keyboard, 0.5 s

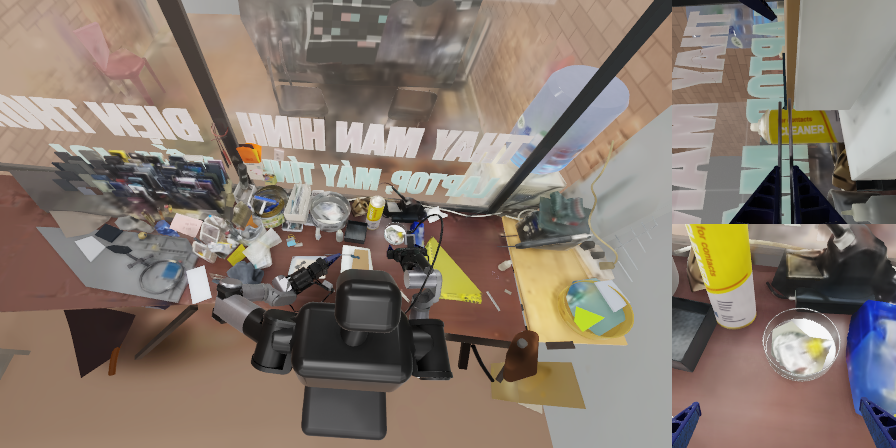R 294 1157 507, -7 61 79, 100 0 9, 103. L 11 1178 465, 85 0 52, 0 100 0, 10. Camera 1345, 0 88 47, 100 0 0

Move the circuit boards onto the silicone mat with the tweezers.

L> w1 x6
